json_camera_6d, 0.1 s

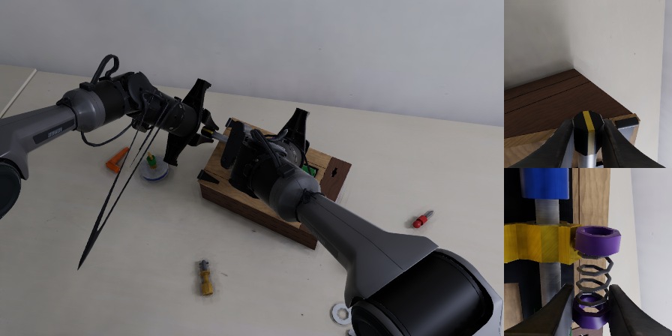R 76 -25 702, 32 -10 94, 34 -92 -22, 23. L -87 -71 770, 48 18 86, 40 -92 -3, 20. Camera 697, 0 -60 -80
{"right": {"position": [0.076, -0.025, 0.702], "rotation": [-0.884, -0.389, 0.258, 0.339, -0.915, -0.217], "gripper": 0.023}, "left": {"position": [-0.087, -0.071, 0.770], "rotation": [-0.784, -0.358, 0.507, 0.398, -0.917, -0.031], "gripper": 0.020}}

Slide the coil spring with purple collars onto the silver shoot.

{"right": {"position": [0.072, -0.023, 0.702], "rotation": [-0.887, -0.385, 0.254, 0.337, -0.917, -0.213], "gripper": 0.000}, "left": {"position": [-0.084, -0.071, 0.768], "rotation": [-0.780, -0.348, 0.520, 0.395, -0.919, -0.022], "gripper": 0.000}}
